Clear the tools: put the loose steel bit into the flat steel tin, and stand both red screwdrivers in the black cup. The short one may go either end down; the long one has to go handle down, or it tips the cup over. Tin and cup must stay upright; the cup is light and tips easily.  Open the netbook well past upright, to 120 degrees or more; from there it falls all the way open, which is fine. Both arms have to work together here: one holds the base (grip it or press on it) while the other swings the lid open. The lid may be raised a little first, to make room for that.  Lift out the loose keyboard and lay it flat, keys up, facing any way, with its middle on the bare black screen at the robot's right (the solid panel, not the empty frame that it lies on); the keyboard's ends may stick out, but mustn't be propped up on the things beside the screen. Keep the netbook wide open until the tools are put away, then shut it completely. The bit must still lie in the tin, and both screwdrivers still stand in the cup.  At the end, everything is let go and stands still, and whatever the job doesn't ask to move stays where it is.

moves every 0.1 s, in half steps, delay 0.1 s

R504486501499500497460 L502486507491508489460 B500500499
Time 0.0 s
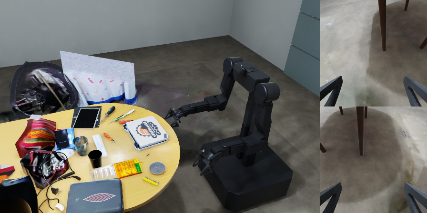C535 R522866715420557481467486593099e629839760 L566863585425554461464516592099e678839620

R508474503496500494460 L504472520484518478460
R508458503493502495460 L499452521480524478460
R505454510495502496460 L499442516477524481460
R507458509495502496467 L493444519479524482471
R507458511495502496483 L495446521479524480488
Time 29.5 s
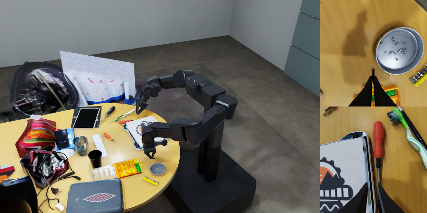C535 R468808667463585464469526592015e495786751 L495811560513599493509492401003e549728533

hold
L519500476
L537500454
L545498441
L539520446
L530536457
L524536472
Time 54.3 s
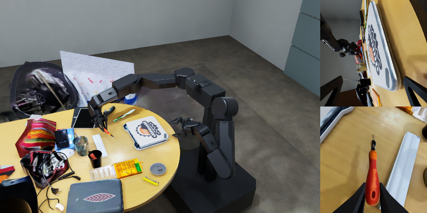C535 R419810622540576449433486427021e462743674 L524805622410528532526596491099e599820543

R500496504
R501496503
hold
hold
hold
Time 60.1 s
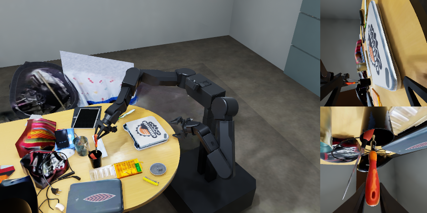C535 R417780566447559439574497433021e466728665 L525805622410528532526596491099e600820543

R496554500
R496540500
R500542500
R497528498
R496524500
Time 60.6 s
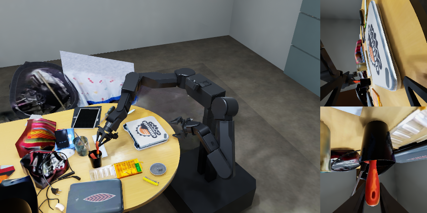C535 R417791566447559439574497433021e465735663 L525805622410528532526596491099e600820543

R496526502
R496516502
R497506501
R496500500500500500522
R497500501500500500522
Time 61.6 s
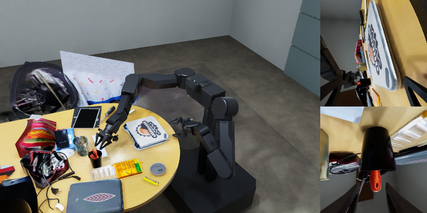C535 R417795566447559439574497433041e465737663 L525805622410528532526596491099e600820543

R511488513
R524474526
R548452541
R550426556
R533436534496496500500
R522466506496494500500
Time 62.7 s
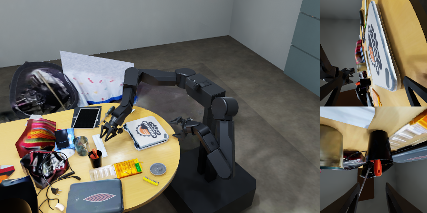C535 R424788576446560440573498432041e464731673 L524805622410528532526596491099e599820543

R503490499
R499492502
R496492502
R496492502
R496494502
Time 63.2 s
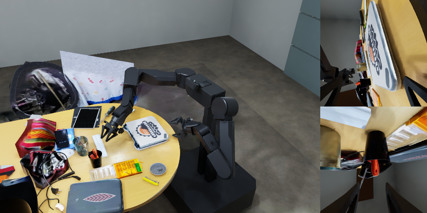C535 R425788575447560440574497433041e464731673 L524805622410528532526596491099e599820543

R496498502
hold
hold
hold
R504500528490508489460
R509500555480516479460
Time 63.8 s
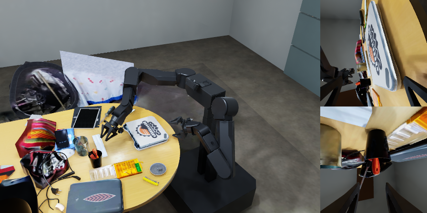C535 R425787576447559439573495432034e463731676 L525805622410528532526596491099e599820543

R514506569476516474473
R523522566477514472494
R530528563478514470500
R530520563477514472500 Le491490488
R525514562477514472500 Le489488487
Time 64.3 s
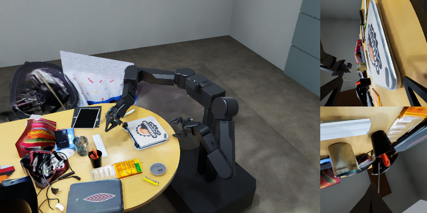C535 R427785592449556435557465426000e461737695 L525805622409528532526596492099e600820543

R524518564478514470500
R522516565477514472500
R522516565478514470500
R521516566480514471500
R520512564479514473500
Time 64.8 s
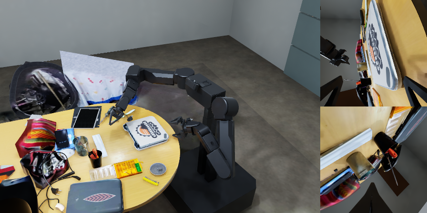C535 R431785608453554430533437430000e464746716 L524805621409528532526596491099e598818541

R522514565480514471500 Le489488487
R519516565481514470500 Le488486486
R521518566481514470500
R521518566480514471500
R525522567481514470500
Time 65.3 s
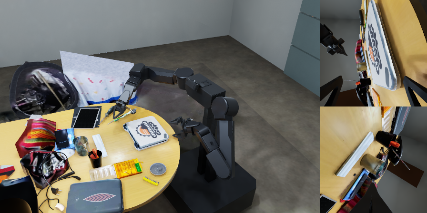C535 R435785624457550425504418443000e472751734 L525805621410528532526596491099e597817540

R526524565484514469500
R528524562484512469500
R530526563484514469500 Le488488488
R533530565484514469500e550502556 L485502502e477486488
R537530562484512469500e551496552 L467506504497504501500
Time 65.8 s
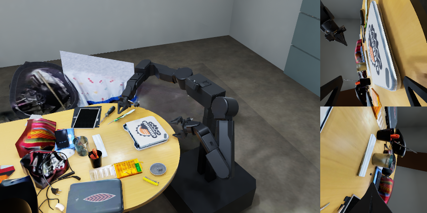C535 R440788640460547421474412461000e484750750 L524805622409528532526596491099e596816540

R539532559485512467500 L461508507
R539530556485512467500 L463506510
R544534555486510466500 L468498518
R546542556488510465500 L474494517
R547546557490510463500 L478494513
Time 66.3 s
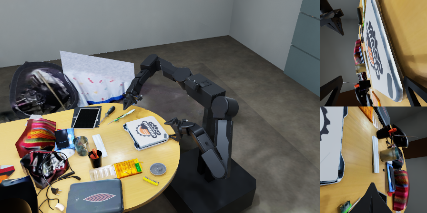C535 R448790654463542417446418482000e496745761 L517807622410529532527596489099e590815539

R547546557488510462500 L481494512
R547544557488510462500 L485492510e476494502
R547544557490510463500 L488492509e478492498
R548542555490510463500 L492490505
R550542556489510461500 L495488504505500503500
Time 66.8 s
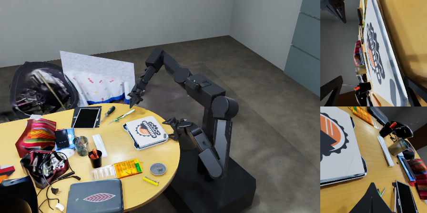C535 R458796667468539414423437500000e505736766 L514807623410529533527596489099e586814540

R554546549489510461500 L496484502507500504485
R556546546491510462500 L499482497507500504485
R567548531489508461500 L498478492510502506474
R568548523489508461500 L495474485514502508483
R569546509491506462500 L489476472512500507476e522476471
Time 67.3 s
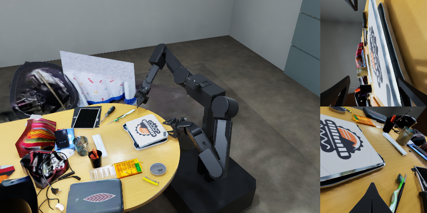C535 R469803677472536411408465515000e510730767 L514804624411525537525597495070e587814539

R561538504494506468500 L484480472510500506485e517474473
R551530501493504473500 L483484474508498507492
R537524501497502482500 L486488480504496505500
R529522501499502486500 L489490484504498505486
R532520498496500484500 L490486485507500504486
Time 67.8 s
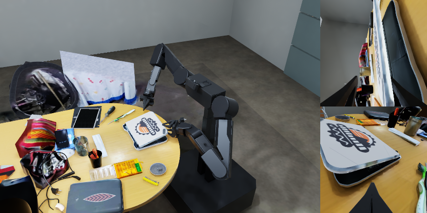C535 R479808678474535410404485522000e508730766 L512801621411518541521598502046e591810535

R533522499496500484500 L490488482505498503493
R529522499498502485500 L490490485505496503500
R530520497498500485500 L491490488504496505500
R530520497497500486500 L491490488504498505500
R528520496497500486500 L490490485e502486489
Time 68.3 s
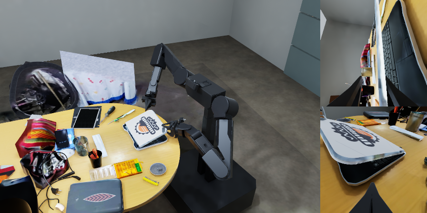C535 R482809678475534410403493525000e508730766 L511799619411514543519598506035e592809533

R529520494498498485500 L490492485503498502500e500486488
R522516495499498490500 L494496491
R516514496500498493500 L497498493
R516514496500498493500 L498496496
R516512496 L499496497
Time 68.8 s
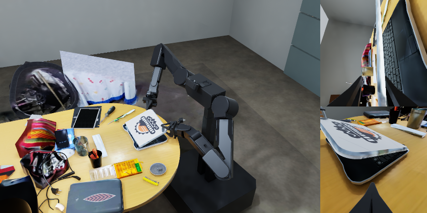C535 R484811678475534409403497525000e507731766 L510798617410513543518598508035e593808532

R516512496499498495500 L499496497
R516512496499498495500 L498496499
R511510497
R505504499
R503502499
hold
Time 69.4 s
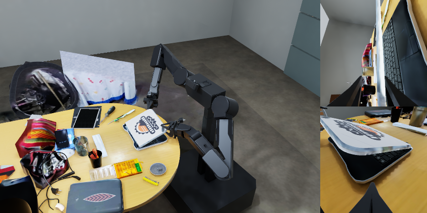C535 R486812678477534409403500525000e506732765 L510798617410512542517598508035e593807532

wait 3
R502502480
R506502459500502500500
R512500446
R511496451
R502496462
R498496468
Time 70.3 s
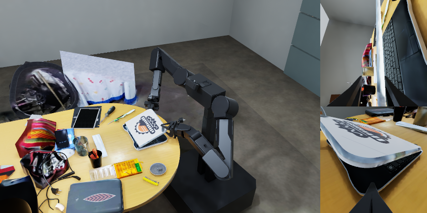C535 R488814669476535409403501525000e501739764 L510798617410512542517598508035e593807532

R496502479
R496504488
R494510494
R494516499
R495518501
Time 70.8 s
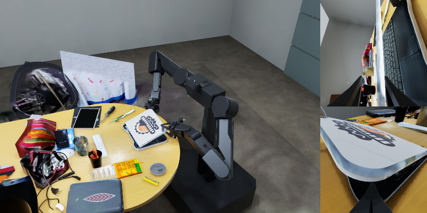C535 R489815665477534409403501525000e498743762 L510798617410512542517598508035e592807532

R494520506
R489516507 L489476495507508488500e475468480
R489514507 L476454490516516477500e455442466
R489512507 L453424469511512486500
R488512509 L452434464515508479500
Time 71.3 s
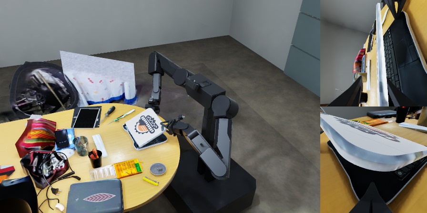C535 R489816664477532408403502525000e497745762 L509794619418521553533593515035e587800528

R488512509 L447442463517508480500
R488512509 L445446464517508480500
R489512507 L439452461519506476500
R489512507 L437454462519504476500
R489512507 L434460458522502476500
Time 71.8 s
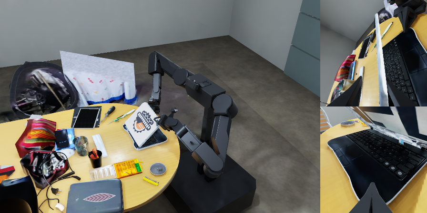C535 R489816664477532408403502525000e497745762 L500781613432529568558578525035e578785522

R489512507 L434462462523504477500
R489512507 L430468465524504475500
R488512509 L428470464524504475500
R488512509 L427476465526504476500
R489512507 L427482465527502474500e457490516
